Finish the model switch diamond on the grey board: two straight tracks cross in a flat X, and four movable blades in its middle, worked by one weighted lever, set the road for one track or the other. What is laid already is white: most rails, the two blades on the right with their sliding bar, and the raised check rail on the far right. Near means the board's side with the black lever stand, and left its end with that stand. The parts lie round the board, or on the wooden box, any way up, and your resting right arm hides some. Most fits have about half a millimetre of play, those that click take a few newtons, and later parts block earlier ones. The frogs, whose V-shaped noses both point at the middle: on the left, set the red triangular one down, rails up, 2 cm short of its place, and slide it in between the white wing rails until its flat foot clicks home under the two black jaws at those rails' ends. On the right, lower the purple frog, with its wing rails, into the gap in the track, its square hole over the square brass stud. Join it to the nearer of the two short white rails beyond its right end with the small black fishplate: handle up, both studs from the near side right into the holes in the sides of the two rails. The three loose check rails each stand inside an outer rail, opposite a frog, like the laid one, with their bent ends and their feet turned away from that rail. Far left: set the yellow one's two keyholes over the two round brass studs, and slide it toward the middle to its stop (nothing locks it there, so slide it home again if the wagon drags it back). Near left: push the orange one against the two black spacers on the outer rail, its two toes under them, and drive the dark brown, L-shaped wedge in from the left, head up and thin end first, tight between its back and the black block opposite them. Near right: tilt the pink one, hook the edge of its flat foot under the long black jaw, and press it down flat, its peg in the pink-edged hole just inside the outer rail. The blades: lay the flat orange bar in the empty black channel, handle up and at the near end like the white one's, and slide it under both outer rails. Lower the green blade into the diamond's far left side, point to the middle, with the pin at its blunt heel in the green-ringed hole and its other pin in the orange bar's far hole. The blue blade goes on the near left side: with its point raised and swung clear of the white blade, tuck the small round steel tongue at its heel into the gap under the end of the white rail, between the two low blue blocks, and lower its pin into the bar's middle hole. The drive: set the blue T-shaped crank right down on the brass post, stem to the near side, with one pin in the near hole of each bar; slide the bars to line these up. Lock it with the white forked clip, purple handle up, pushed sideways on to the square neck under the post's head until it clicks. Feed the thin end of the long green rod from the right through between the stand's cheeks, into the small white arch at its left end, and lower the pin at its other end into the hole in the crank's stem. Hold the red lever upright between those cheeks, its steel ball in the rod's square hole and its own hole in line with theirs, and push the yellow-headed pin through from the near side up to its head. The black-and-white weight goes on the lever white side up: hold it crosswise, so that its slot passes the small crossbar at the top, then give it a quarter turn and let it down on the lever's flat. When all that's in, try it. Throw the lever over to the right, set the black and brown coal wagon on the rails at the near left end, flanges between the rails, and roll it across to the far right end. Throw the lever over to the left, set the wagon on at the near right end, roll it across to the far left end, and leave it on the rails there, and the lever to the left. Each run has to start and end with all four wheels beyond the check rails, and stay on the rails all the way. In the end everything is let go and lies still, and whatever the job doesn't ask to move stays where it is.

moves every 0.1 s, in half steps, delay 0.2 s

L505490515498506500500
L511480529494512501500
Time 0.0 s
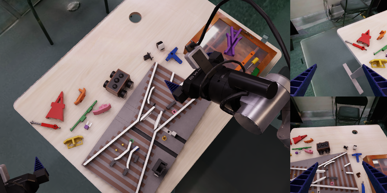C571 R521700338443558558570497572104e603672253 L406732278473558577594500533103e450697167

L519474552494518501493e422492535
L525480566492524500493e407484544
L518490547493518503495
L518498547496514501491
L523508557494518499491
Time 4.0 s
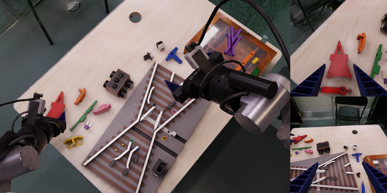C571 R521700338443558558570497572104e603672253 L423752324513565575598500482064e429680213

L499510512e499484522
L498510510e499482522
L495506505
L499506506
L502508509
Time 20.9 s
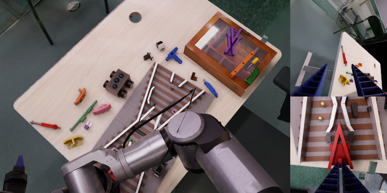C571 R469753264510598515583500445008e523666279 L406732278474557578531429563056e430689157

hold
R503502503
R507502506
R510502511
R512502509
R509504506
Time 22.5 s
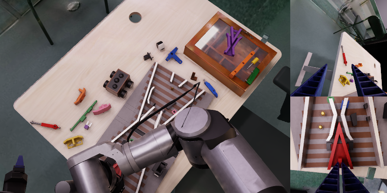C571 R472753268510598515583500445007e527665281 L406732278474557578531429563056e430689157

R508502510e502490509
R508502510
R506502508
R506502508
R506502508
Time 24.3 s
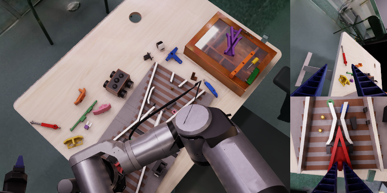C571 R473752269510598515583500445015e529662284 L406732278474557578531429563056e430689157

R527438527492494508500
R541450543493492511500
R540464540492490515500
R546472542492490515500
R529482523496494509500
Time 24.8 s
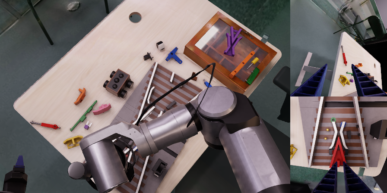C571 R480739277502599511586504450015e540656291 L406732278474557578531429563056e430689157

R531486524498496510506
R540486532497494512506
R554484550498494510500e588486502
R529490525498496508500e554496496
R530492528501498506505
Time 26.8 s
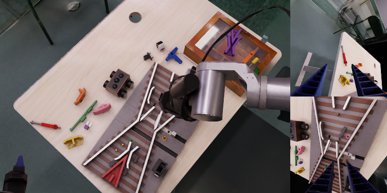C571 R521730316481597518592524468031e592636287 L406732278474557578531429563056e430689157

R538498532504498499507
R544498541508496500507
R555498554511498498505
R535500533
R535500533507498497500e511502490
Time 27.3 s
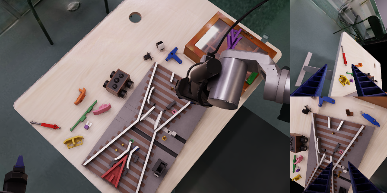C571 R532729327481595525593525473038e597632284 L406732278474557578531429563056e430689157

R543500543509496496500e513502491
R555500552510498494500
R535500535507500497500
R535502533507498496500
R545502544510494494500
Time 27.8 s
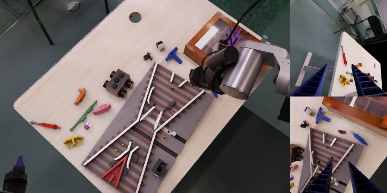C571 R542729337484594531594524477038e599631282 L406732278474557578531429563056e430689157

R557502553513496491500
R540504532508500494500
R536506531508498494500
R548506542511494488500
R556508548511494486500
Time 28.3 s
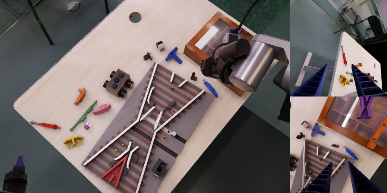C571 R552729347488592538597520483038e600631282 L406732278474557578531429563056e430689157

R532506530506496491500
R535506533509496488500
R542508541510492484500
R544508541510494484500
R526504529509496490500
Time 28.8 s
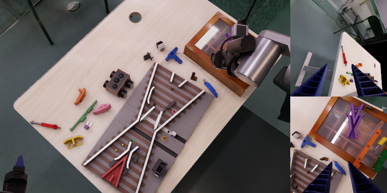C571 R564731358497589546599508490038e599633282 L406732278474557578531429563056e430689157

R518508521506496493500e498520500
R518510521504496493500e496522501
R521510517501500494500
R519506515501500494500
R513504513503498497500
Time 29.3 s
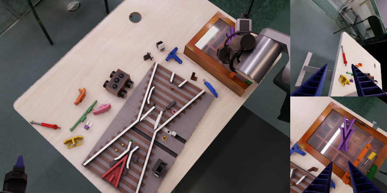C571 R570732364503586551600501494038e598636283 L406732278474557578531429563056e430689157

R510504511503498497500
R508506508
R509508506501498496500
R508504510
R504504507
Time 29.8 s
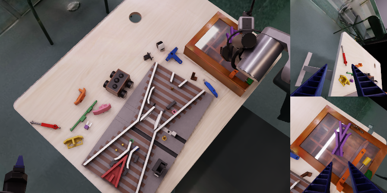C571 R574733367505585552600497495038e597638283 L406732278474557578531429563056e430689157

R501502504
hold
hold
R496502499
R496502499
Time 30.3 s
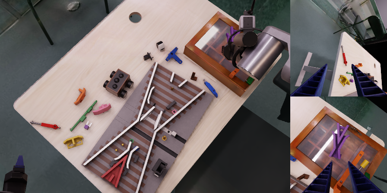C571 R574733368505585553600497495038e596639284 L406732278474557578531429563056e430689157

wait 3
R501506504500500498475
R500514508500500498475
R502516511500500500485
R504514511
R504510509
R502512509
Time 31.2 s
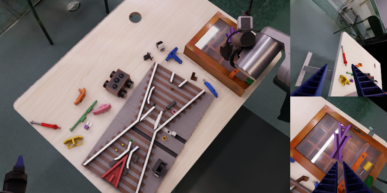C571 R574736370506585553600496495014e595641284 L406732278474557578531429563056e430689157

R502514511
R502516511
R502512509
R502510509
R501506504
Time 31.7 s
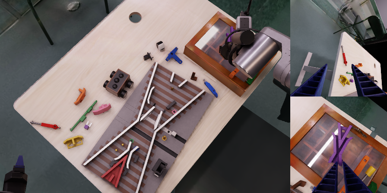C571 R574740372506585553600496495014e592644285 L406732278474557578531429563056e430689157

R501508504
R503510507
R501508506
R501504504
hold
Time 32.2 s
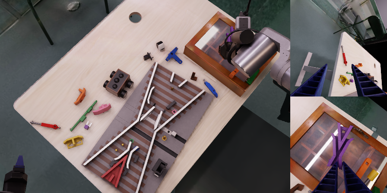C571 R575742374506585553600496495014e590646286 L406732278474557578531429563056e430689157

R500502500500498500486
R500500500500498500486
R502500500500500500494
R504500501500500500494
R502500500500500500494
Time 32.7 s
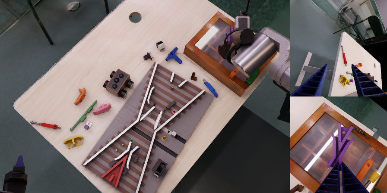C571 R574742374505585553600497496007e590647286 L406732278474557578531429563056e430689157

hold
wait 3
R500480500
R499458498
R479456483500504500494
R452468468500508502494
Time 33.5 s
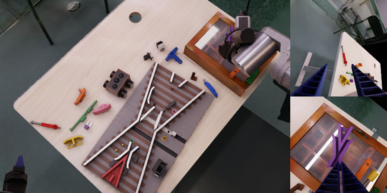C571 R575739373505585552600496496007e591645286 L406732278474557578531429563056e430689157

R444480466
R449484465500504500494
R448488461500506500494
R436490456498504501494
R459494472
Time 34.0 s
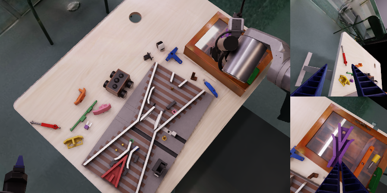C571 R563734364508585552599497489007e593641286 L406732278474557578531429563056e430689157

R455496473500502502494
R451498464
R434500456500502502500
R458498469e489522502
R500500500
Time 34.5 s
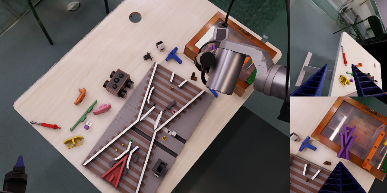C571 R551733355510586551599498485000e592642286 L406732278474557578531429563056e430689157

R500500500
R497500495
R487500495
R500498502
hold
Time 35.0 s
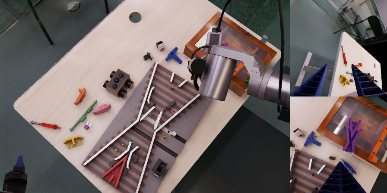C571 R548733354509586550599498485000e591644286 L406732278474557578531429563056e430689157

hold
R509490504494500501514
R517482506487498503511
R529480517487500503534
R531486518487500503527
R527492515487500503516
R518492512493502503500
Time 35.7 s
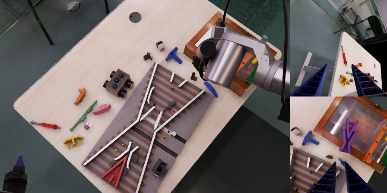C571 R553731355507591541599498487034e591641287 L406732278474557578531429563056e430689157

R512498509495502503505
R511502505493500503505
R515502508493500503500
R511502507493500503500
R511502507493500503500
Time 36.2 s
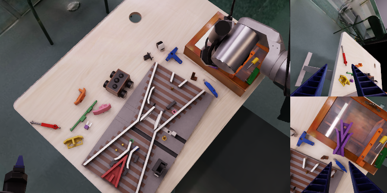C571 R557731356505594534599499488041e590640287 L406732278474557578531429563056e430689157

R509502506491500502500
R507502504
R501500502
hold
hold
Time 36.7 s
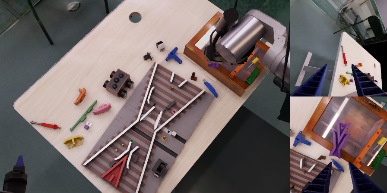C571 R560731358505595530599499488041e589641288 L406732278474557578531429563056e430689157

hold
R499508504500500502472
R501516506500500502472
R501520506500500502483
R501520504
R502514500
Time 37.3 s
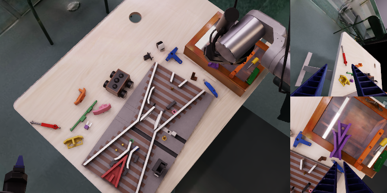C571 R559734359503595530599500488014e588643289 L406732278474557578531429563056e430689157

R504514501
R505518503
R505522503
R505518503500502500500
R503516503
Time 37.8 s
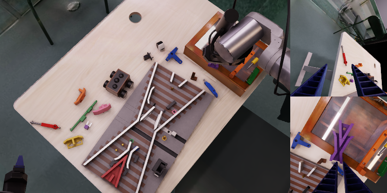C571 R559737360503596530599501488014e586645289 L406732278474557578531429563056e430689157

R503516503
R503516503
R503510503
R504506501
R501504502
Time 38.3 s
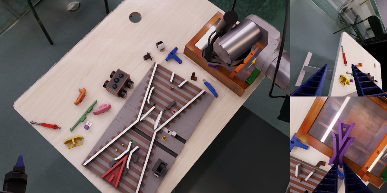C571 R559741360503596529599501487014e584647289 L406732278474557578531429563056e430689157

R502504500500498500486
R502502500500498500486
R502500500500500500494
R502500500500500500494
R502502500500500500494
